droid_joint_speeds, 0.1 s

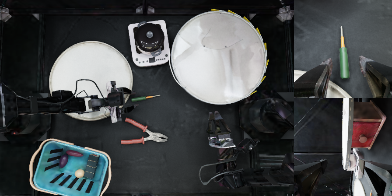R joints 46 23 43 128 -103 72, 3 -237 129, 99 13 -4, -4 -3 -100, 55. L joints 8 16 53 0 -41 1, 64 46 43, 14 -86 -48, -99 -16 1, 38. Camera -2 8 857, 9 -2 -100, -1 -100 1

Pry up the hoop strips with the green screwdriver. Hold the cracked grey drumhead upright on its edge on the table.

[-0.07, 0.18, -0.07, 0.05, -0.04, 0.15, 0.00, -0.02, 0.01, -0.04, -0.09, 0.09, 0.05, 0.34]
